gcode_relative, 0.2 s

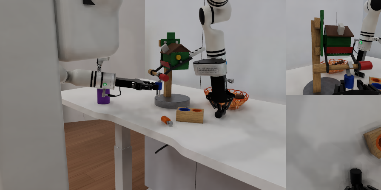R 433 -196 16, 23 -5 -97, -14 99 -8, 8. L 311 10 92, 79 -60 -15, -61 -79 0, 35. Camera -362 -607 282, 69 68 -24, 70 -71 0

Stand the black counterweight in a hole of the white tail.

T1 G91 G1 X0.8 Y0.7 Z1.0 A0.0 B0.0 C0.0 S0.0
T2 G91 G1 X-3.9 Y3.4 Z0.1 A0.0 B0.0 C0.0 S36.5
